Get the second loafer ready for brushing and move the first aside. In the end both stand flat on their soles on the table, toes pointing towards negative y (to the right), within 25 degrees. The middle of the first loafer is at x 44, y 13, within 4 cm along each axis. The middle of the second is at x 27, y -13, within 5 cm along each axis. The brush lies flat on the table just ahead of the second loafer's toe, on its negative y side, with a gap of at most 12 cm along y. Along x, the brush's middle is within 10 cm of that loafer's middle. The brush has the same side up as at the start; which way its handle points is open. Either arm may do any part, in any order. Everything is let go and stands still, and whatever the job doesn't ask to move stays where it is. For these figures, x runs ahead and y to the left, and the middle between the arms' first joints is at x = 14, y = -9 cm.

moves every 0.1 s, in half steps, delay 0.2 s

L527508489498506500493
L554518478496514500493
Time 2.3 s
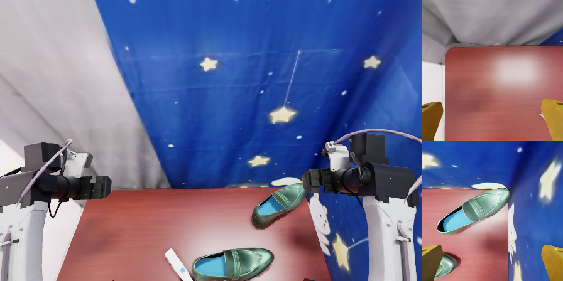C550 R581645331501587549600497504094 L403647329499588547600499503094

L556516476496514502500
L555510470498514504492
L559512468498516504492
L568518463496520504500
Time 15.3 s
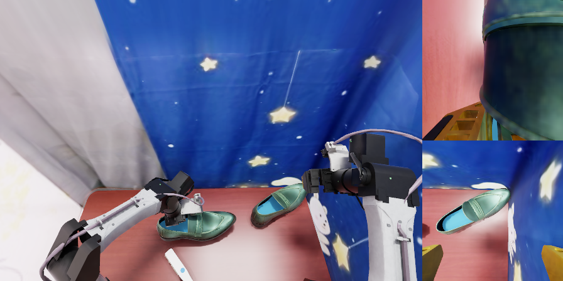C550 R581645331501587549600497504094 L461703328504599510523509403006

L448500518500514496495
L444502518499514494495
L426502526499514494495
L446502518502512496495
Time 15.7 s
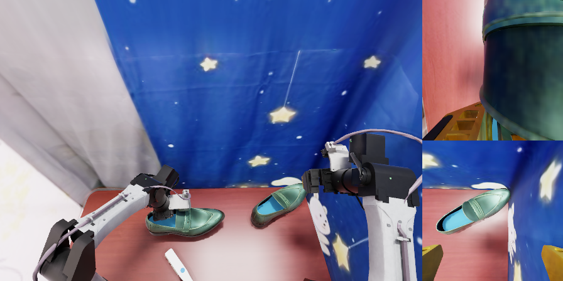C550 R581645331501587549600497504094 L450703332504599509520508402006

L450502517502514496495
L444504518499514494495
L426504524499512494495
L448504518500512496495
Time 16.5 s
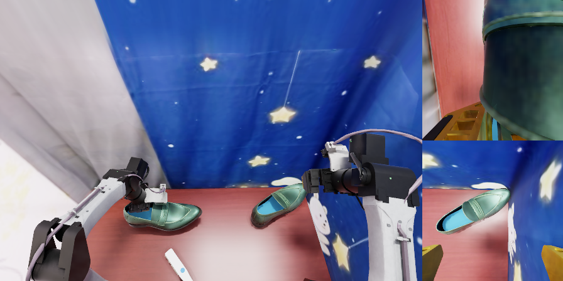C550 R581645331501587549600497504094 L429703339505599510513510401006

L478528518497508494495
L490526519499506494495
L493528513497504494495
L495530509495502494495
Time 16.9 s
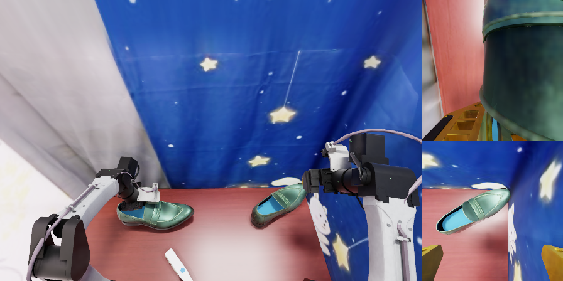C550 R581645331501587549600497504094 L423706342505599510511510401006

L494528505495502494495
L498530502495502494495
L502532498495500494495
L501538494493500495495
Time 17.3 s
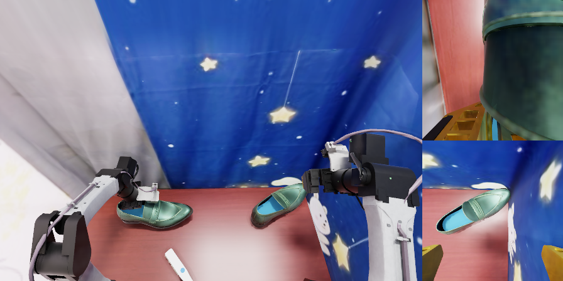C550 R581645331501587549600497504094 L422708343505599512509511401006

L503538488491500493495
L503534488489500493495
L503528490491498495495
L501524492491498495495
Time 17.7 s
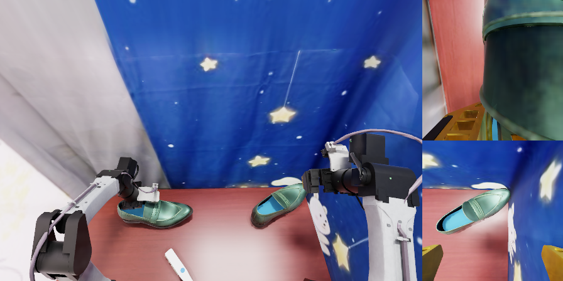C550 R581645331501587549600497504094 L422709344506599512509512401006

L501524490493498495495
L501524492493498495495
L501520492493498495495
L501512494496500496495
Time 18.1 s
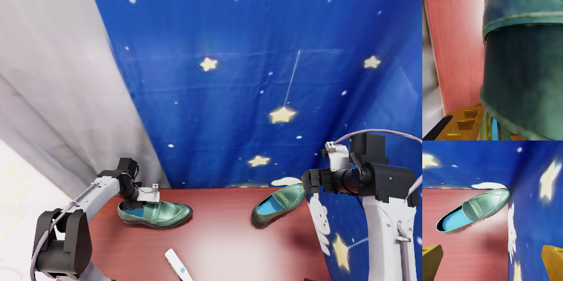C550 R581645331501587549600497504094 L422711343506599511509510401006

L502504496
hold
hold
hold
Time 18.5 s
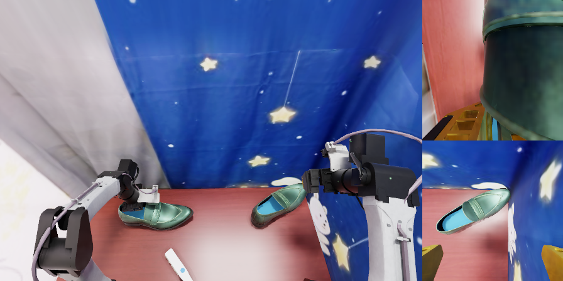C550 R581645331501587549600497504094 L422713343508599509510508401006

hold
L500500500500500500535
L500498500500500500535
L498500500500500502521
L494500501
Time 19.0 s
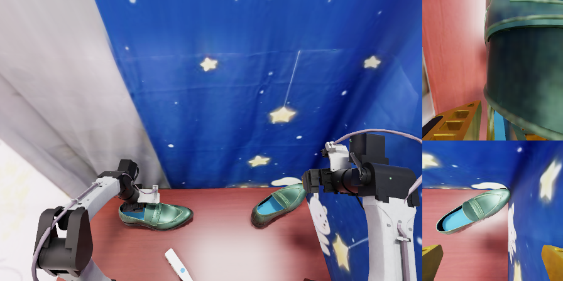C550 R581645331501587549600497504094 L423713342510599509509508401039

L494500501
L494500501
R473510491498498500500 L494492501
R446520482496494500500 L494484499
R446516480 L494480499
R445510476500498500492 L492472503
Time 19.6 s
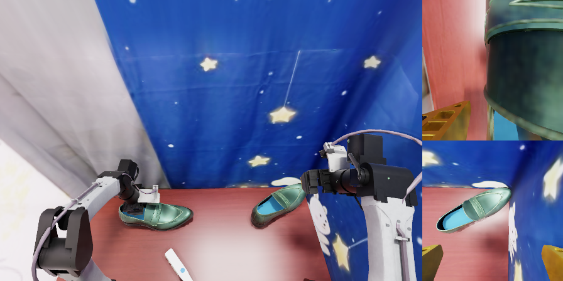C550 R577648330499589546600497507094 L423713342510599509509508401040

R441514474498498498492 L493462507
R431520473496498498500 L493456509506500503500
R431522473496498500500 L493450509506500503500
R431522471494500501500 L493446507506500503500
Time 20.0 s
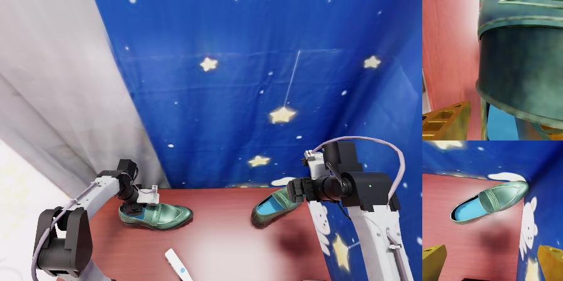C550 R565651326496590543599497515087 L422710341509599507510506401040

R433520471496500500500 L491444509506500503500
R433522471494500499493 L491438507508500503500
R433524471494500499493 L491434507508500503500
R433524471494500499500 L490430505508500503500
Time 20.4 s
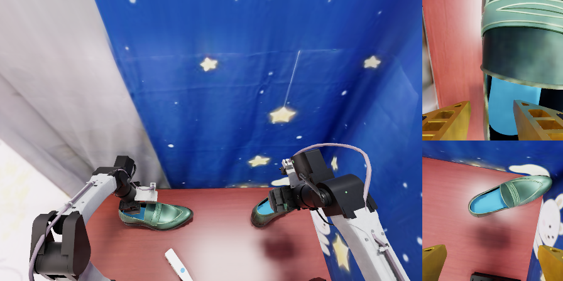C550 R552656321493592539598498522083 L422704341509599506510505401040

R433528473490498497495 L490422499508500503500
R431532475489498495495 L489418491506500503500
R431534475489496495500 L489414487506500503500
R431532473489496495500 L488418483508500503500
